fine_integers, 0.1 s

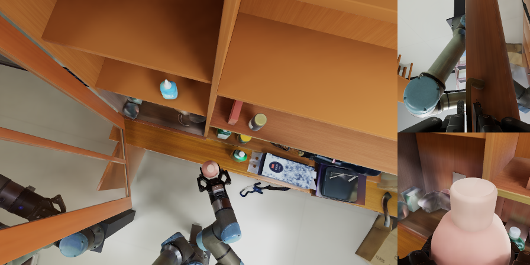R 505 -265 799, 77 40 -50, 46 -89 0, 73. L 211 162 1063, -34 -78 -53, 92 -40 0, 12. Camera 444 -223 1919, 18 4 -98, 22 -98 0
50483,-26450,79867,-24571,-6019,-14221,7342,21110,16210,106279,19779,12945,-10923,1202

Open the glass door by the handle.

50479,-26446,79857,-24571,-6016,-14219,3409,21027,16374,106253,19918,12786,-11043,1658
